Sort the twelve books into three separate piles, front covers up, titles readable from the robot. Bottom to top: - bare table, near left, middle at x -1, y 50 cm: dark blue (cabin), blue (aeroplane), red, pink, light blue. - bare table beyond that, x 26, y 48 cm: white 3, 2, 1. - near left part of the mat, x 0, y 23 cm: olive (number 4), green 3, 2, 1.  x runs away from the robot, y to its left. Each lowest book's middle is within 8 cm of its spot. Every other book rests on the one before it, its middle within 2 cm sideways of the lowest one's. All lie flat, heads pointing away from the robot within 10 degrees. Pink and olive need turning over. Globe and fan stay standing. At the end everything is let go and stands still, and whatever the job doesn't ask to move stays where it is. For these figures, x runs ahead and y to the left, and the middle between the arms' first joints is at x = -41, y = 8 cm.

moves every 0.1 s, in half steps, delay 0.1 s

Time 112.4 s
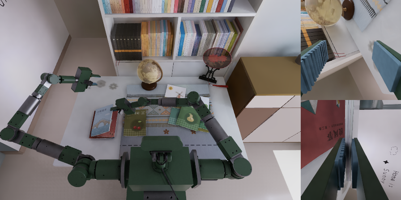C555 R423771418409541506459409502007e561703390 L407717444554565554454576454055e326692336

R498506501500502500540
R494500499500500500540
R494500499500500500540
R493500501500500500530
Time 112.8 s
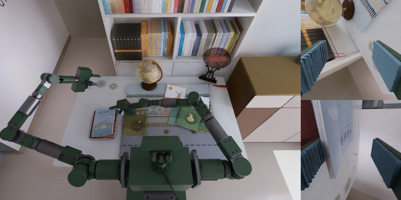C555 R424773418409541507459409502065e561704391 L407717444554565554454576454055e326692336

R493500501500500500512
hold
hold
hold
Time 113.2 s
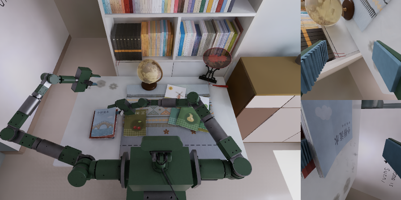C555 R423772418409541507459409502086e560703390 L407717444554565554454576454055e326692336

hold
R519504497497500487500
R537506495498500473500
R549494496500498466500
R554486496499498464500
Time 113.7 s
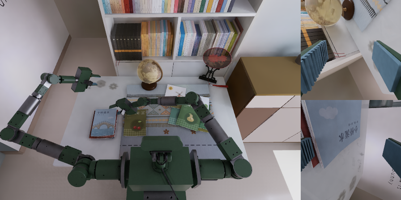C555 R428773417415552507448415505086e558693386 L407717444554565554454576454055e326692336

R554446499502502480487 L526510497502506499531
R553410498503504497487 L552518493505512496531
R584428500501510502476 L583530488507520489515
R613454502503514503480 L607538484508528485500
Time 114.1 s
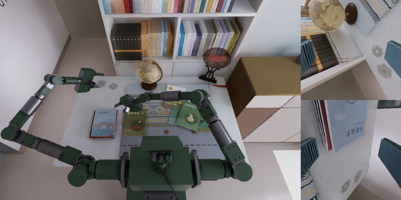C555 R441762416422562508438422505068e562673379 L415719443559561553454579460086e326693338

R626480501503514503493 L615544482510532484500
R631498500503512503500 L618544482513532481500
R631504498501512504500 L620546481515528480500
R629506499500514503500 L620548481513526478500
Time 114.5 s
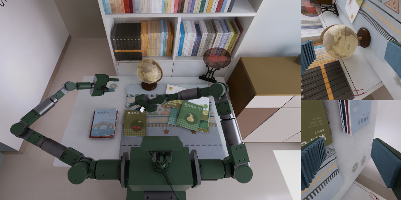C555 R468759415422560516441420511056e584661379 L440727440577548542457588480086e329701347

R629506499501512502500 L621548480516524482500
R631506498503512503500 L622550481516520484500
R631506498501514504500 L622550481515512490500
R631506498500512503500 L622550481516508494500
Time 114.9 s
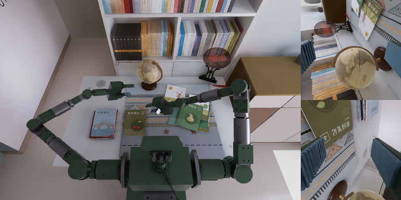C555 R496761414423559524444419516056e608658378 L467736436588532534466594499086e336714361

R629508499500512503500 L624544480517506502500
R629508499501514504500e638528468 L625546481514502507500e581460578
R631508498501512504500e642532457 L624542483513500515500e603408583
R632508499498514504500 L622542484509498521500
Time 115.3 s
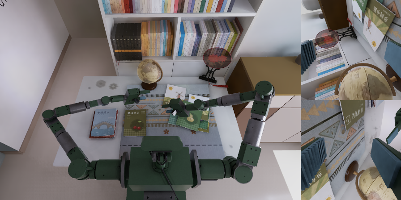C555 R528762414424556532448417520056e639662370 L497748433588532536462592511086e357709378

R632508496501514502500 L622540484508500525500
R630506496501514504500 L624540483505504527500e680360548
R630510496501512504500e616538411 L624538480502508530500e691372526
R631514498501512504500 L624536480504512533500
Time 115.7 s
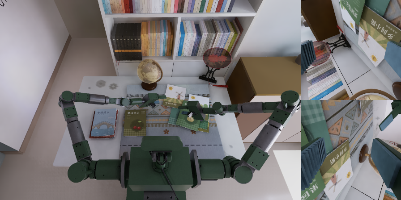C555 R553765412426555538450417524056e661668358 L520755429582545535448584514086e385688389

R618532498499514506500 L623540478500514528500
R607550497501514502500 L620544478499518527500
R571548498501510502500 L607558481498518525500
R541544499500508503500 L596570480497520521500
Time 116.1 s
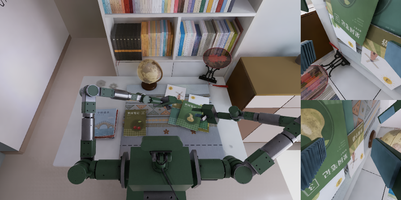C555 R577772411429553546454415527056e679678342 L546764426574562527433571521086e421677390

R519526497 L567562483499516514500
R506508498 L541550487499510508500
L520524493500506503500
L505508496
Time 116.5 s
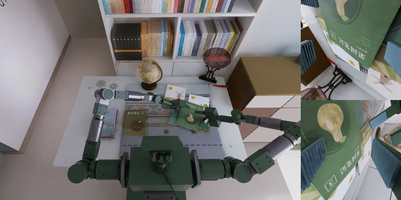C555 R581778410429553546456415530056e683684339 L559775424570569520429565527086e436684390

hold
hold
hold
R502512499 L498516501
R503524497 L496530501
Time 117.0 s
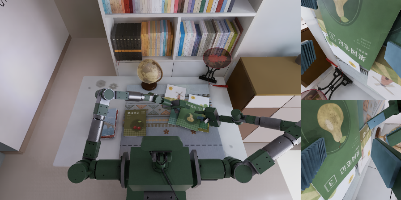C555 R580777411429553547456415529056e684684339 L559776423570569519429565527086e437685391

R502516499500500500531 L496532498
R500504500500500500531 L497528500
R500500500500500500515 L500520500
L502514499
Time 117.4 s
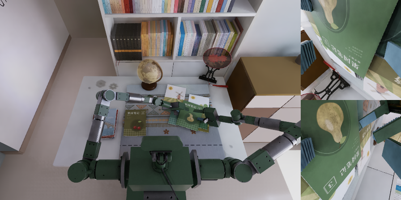C555 R580779411429552547456415528085e684687340 L558783423570569519429565527086e437689392

L500508500
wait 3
L500504500
L500508500
L500506500
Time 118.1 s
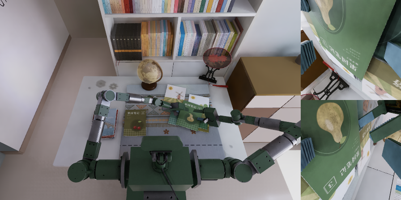C555 R580779411429552547456415528085e684687340 L559784423570569519429565527086e437691392

L499504498
hold
hold
L502498499
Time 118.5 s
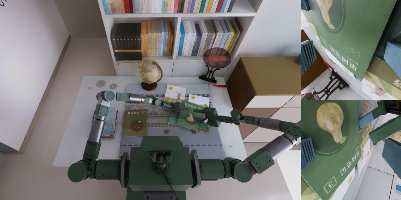C555 R580779411429552547456415528085e684687340 L559784424570568519429565527085e437691392

R503502500 L504496499
L515498496
L524500491
L521500491
L518500493
